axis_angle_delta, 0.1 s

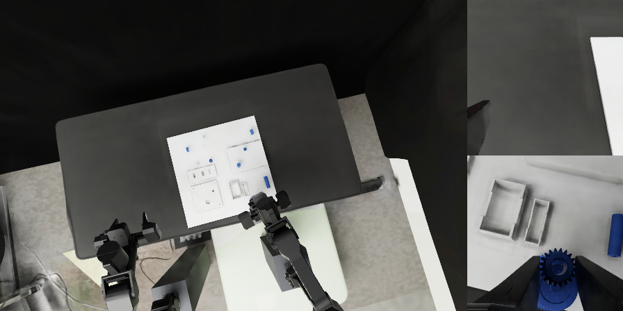R 304 -171 118, 51 14 -85, 25 -97 -1, 20. L 351 248 268, 76 -1 -65, 0 -100 1, 86. Camera 340 -87 1203, 14 -3 -99, -24 -97 0

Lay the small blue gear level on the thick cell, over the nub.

right position: -1.5 -0.3 -0.6; rotation: -0.49 0.87 -0.04 0.4; gripper: 1.8
left position: 0.0 0.0 0.0; rotation: 0.66 -0.41 -0.63 0.1; gripper: 8.6
